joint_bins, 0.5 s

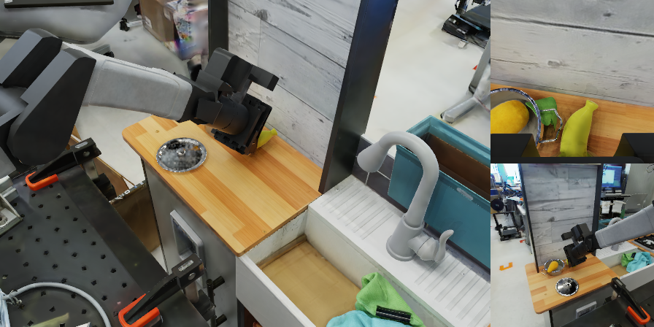R joints 12 174 136 -7 -1 0, 640 137 13, 69 16 -70, 21 -98 -2, 26. Camera 238 -378 626, 43 56 -71, 79 -61 0

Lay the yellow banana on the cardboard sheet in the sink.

123 110 138 78 127 125 73
